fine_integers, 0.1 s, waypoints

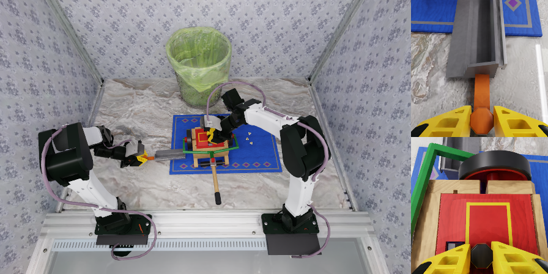R 330 -19 95, -4 65 -76, 100 9 2, 17. L 265 264 31, 10 -76 -64, -99 -10 -2, 17. Camera -112 -2 853, 50 0 -87, 0 -100 -1
32955,-1857,9521,-17232,-18914,-6540,1664,26458,26365,3142,17994,-16372,8658,1683

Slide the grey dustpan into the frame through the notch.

33106,-2050,9522,-17314,-18889,-6575,0,26459,26188,3452,17915,-16260,8760,0
